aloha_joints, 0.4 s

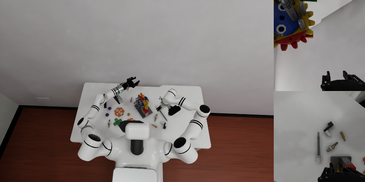R joints 58 76 47 87 76 -76 21, 374 -165 167, 13 9 -99, -57 82 0, 18. L joints -39 -100 -73 -54 -139 34 96, 561 30 307, 63 -76 -13, 76 64 -4, 42. Camera -157 -18 1373, 50 3 -87, 4 -100 -2
[-0.673, -1.754, -1.272, -0.947, -2.421, 0.594, 1.674, 0.68, 1.005, 1.326, 0.825, 1.525, 1.321, -1.326, 0.362, 0.30]

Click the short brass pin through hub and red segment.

[-0.674, -1.755, -1.272, -0.946, -2.420, 0.594, 1.675, 0.66, 0.959, 1.402, 0.723, 1.574, 1.249, -1.289, 0.279, 0.29]
